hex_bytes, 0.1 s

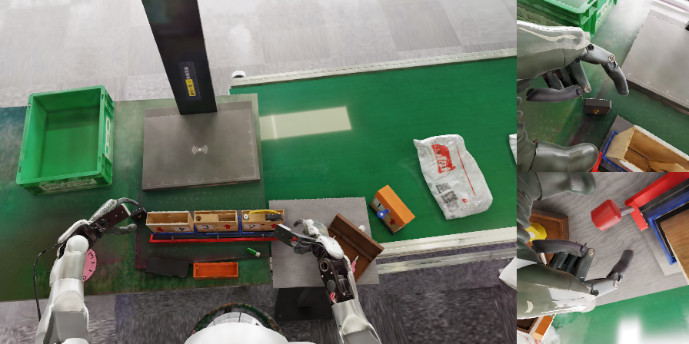R 122 1259 351, -41 90 -10, 0 12 99, 69, tips 23 102 125, 22 181 122, 2 108 56, -15 114 66, -36 110 60. L -417 1156 396, 73 69 1, 1 1 -100, 58, tips 21 -105 128, 23 -175 127, 2 -109 60, -15 -115 69, -37 -114 64. Camera 1300, -1 90 43, 100 1 0

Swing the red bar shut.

80881A7F6800800800327800800800800800800800800800800800800800800800800800800800800800537800800800800800800800800800800800800800800800
